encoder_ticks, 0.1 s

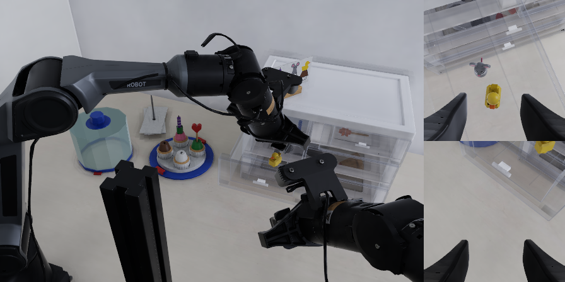R joints 35 52 -30 3 29 -4, 187 -117 207, 50 49 -71, 70 -72 0, 46. L joints -56 110 -98 19 56 -39, 347 -48 228, 49 -18 -85, -33 -94 1, 44. Camera -199 -140 657, 72 30 -62, 38 -93 0
2446,2638,1702,2078,2375,2004,46,1416,3301,937,2264,2688,1606,44

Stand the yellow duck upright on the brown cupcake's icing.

2445,2634,1703,2086,2369,1998,46,1413,3305,941,2273,2679,1604,45
